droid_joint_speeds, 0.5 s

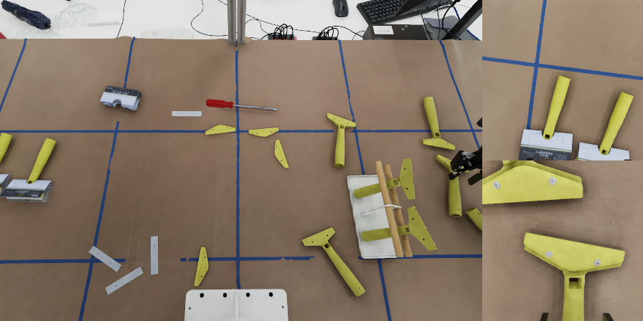R joints 66 -92 88 -79 140 39, 413 -672 41, -26 8 -96, -30 -95 0, 54. L joints -81 -90 -104 -89 -134 -23, 501 704 231, 3 0 -100, 11 -99 0, 79. Camera 188 6 779, 36 -2 -93, -2 -100 2

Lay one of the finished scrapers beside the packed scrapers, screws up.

[-0.02, 0.00, -0.03, 0.06, 0.00, 0.03, 0.49, 0.34, -0.19, -0.21, 0.05, 0.02, -1.05, 0.23]
